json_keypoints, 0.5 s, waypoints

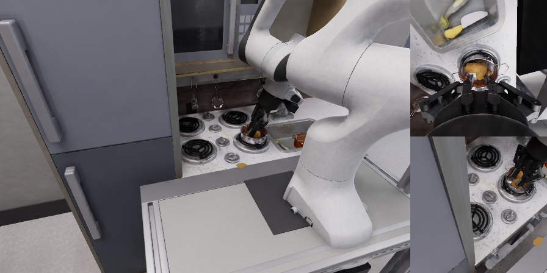R 337 6 124, 11 35 -93, -94 35 2, 31. Camera -308 359 588, 79 -22 -57, -27 -96 0
{"arm": {"points": [323.8, -35.9, 235.8, 360.8, -2.3, 123.8, 313.0, 15.3, 124.9]}}

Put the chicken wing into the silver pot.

{"arm": {"points": [323.6, -36.0, 278.6, 363.3, -3.6, 166.2, 308.9, 16.5, 167.8]}}
